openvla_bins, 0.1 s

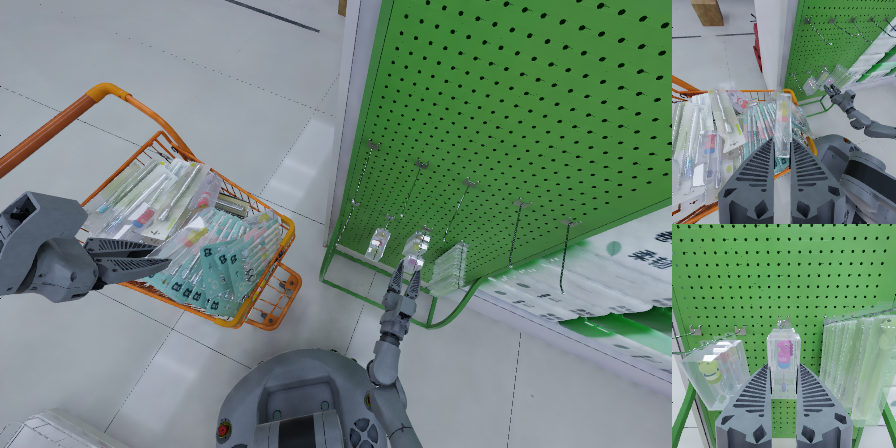R 248 147 913, 37 -74 55, 92 39 -10, 46. L -331 62 499, 33 8 94, 75 59 -31, 27. Base. Camera 1431, 8 -41 -91

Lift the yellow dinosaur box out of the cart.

129 125 129 129 129 128 127 147 127 129 133 136 132 0 128 128 128
